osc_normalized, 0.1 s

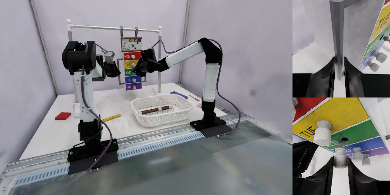R 379 14 243, 98 13 -17, 1 -82 -57, 21. L 450 117 235, 69 -72 2, -72 -69 -2, 12. Camera -499 243 456, 86 -30 -40, -33 -94 0

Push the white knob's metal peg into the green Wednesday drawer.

[-0.002, 0.002, 0.000, 0.000, 0.000, 0.000, 1.00, 0.000, 0.000, 0.000, 0.000, 0.000, 0.000, 1.00]
